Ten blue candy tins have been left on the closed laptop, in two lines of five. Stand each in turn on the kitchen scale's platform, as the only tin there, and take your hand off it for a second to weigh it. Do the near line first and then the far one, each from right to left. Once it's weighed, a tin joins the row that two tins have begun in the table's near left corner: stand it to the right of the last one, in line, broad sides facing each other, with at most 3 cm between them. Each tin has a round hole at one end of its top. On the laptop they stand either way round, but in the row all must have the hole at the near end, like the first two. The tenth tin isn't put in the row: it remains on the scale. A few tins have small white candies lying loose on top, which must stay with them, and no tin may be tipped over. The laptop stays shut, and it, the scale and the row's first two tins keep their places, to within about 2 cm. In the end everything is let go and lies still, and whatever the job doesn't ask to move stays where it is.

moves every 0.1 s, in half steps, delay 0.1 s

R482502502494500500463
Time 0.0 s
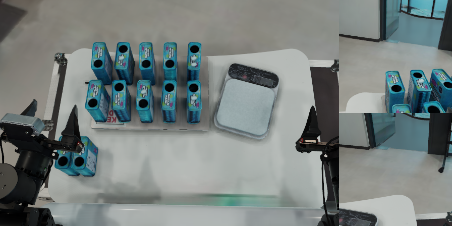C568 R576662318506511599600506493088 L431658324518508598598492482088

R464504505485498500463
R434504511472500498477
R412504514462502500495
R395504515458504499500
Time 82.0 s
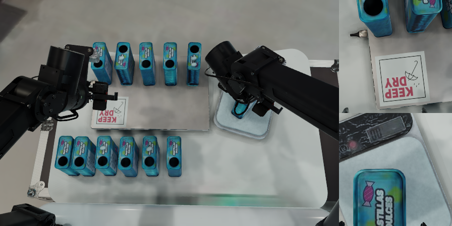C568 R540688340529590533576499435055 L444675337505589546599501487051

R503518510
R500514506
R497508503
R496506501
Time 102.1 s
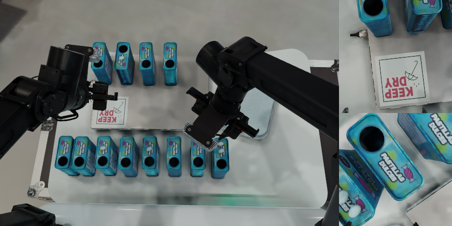C568 R514685316479595476428501570044 L444675337505589545599501487051

R447486576494626514500
R449484577497626516500
R451482581501626516500
R452480585502626514500
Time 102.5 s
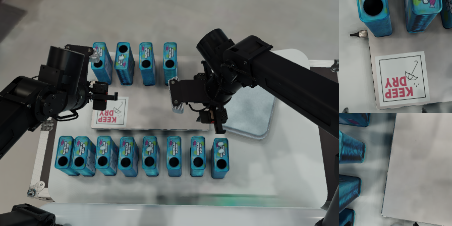C568 R506684329463593498498501600044 L444675337505589545599501487051

R452480585507626515500
R455480588509626514500
R455484590511626513500
R459484589513628513500
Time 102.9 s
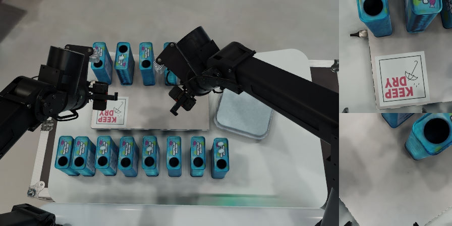C568 R498682343470591529568499573044 L444675337505589545599501487051

R466488583514620510500
R473492574513612506500
R488504554509578503500
R500514538507546502500
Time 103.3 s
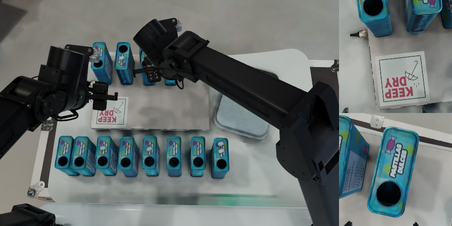C568 R490682357496587548599498512044 L444675337505589545599501487051

R503506522505522503500
R500496515505510503500
R499490511505504503500
R499490509507502502500
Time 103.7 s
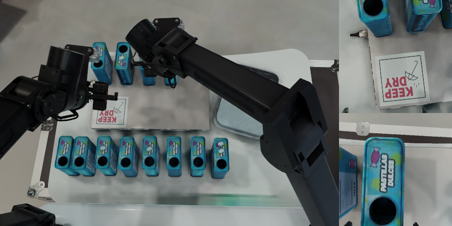C568 R491684360503587549600498499044 L444675337505589545599501487051

R499492509507502502500
R499490509507502502500
R497488509
R497492505
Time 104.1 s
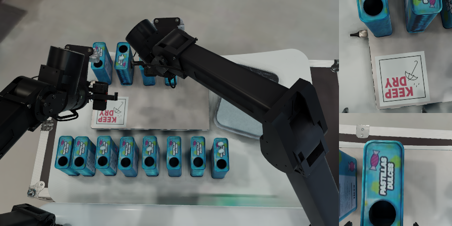C568 R491684361503587550600497498044 L444675337505589545599501487051

R499492503
R499494503
hold
hold
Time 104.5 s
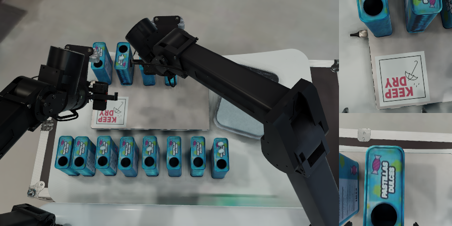C568 R490683361502586551600498498044 L444675337505589545599501487051

hold
R501506502498502501507
R500510506498502501507
R499514511
R501520510
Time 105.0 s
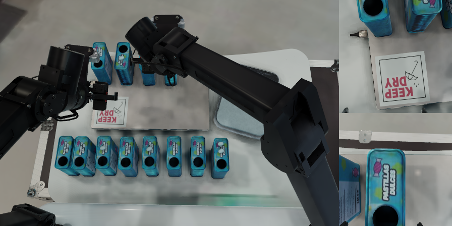C568 R490683362502586552600499497050 L444675337505589545599501487051

R499520509
R497518509
R497518511
R499520511
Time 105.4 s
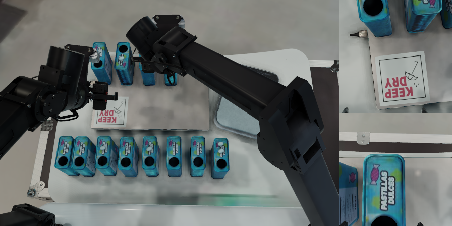C568 R490685364503586551600499496050 L444675337505589545599501487051

R499520511
R497520511
R497520509
R497520509
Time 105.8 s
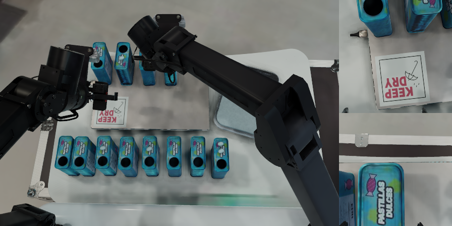C568 R491688366503586551600499496050 L444675337505589545599501487051

R497520509
R497520509
R499520509
R497520509
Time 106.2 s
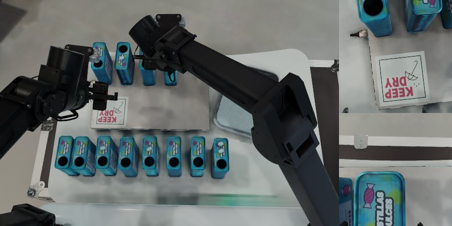C568 R491690368503586551600499496050 L444675337505589545599501487051

R499518509
R497512503
R498510501
R496508499
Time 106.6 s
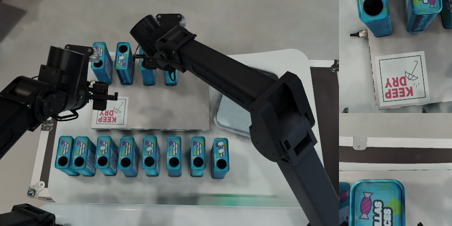C568 R491691369503586551600499496050 L444675337505589545599501487051

R496508499
R497510499
R497510499
R499508498
R499504498
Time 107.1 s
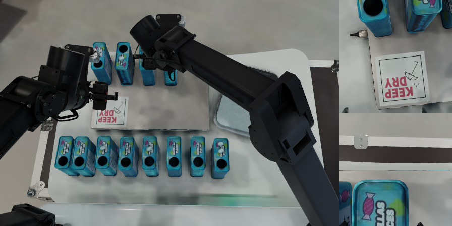C568 R491692369503586551600499496050 L444675337505589545599501487051

hold
hold
R500500500499500498473
R500502500499500498473
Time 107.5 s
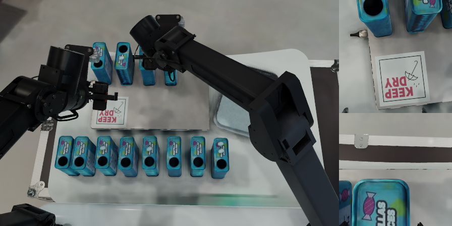C568 R490692369503586551600499497045 L444675337505589545599501487051

R502500499500500500485
R502500499500500500489
R502502499500500500489
R502502499500500500489
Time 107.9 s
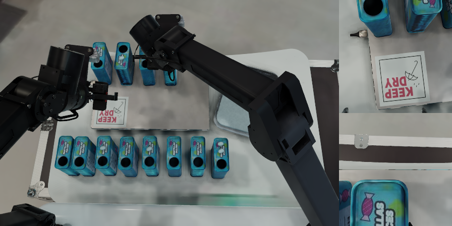C568 R490692369503586551600499497035 L444675337505589545599501487051

R504484499
R507468496
R539464479
R565458466
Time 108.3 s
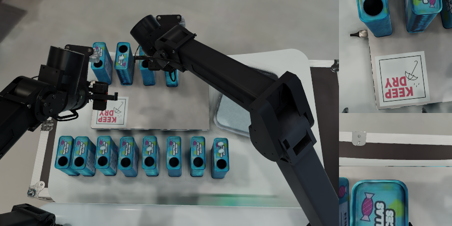C568 R492692367504587549600497497035 L444675337505589545599501487051

R593458457507500502490
R609464452509500503490
R613472447508500504490
R611476447508500506490
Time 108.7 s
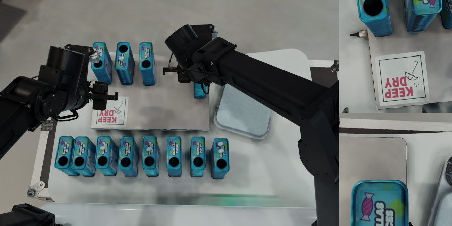C568 R513687355505588548600496497035 L444675337505589545599501487051

R607480449508498506490
R605484449508498504490
R577490465508498504490
R552496479506498504490
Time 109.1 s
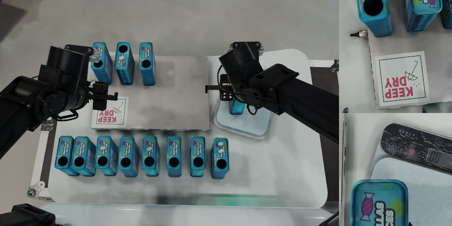C568 R537686342504587549600497496035 L444675337505589545599501487051

R520504496506498504490
R502508506505498503490
R493510511507500502490
R493512511505500503490
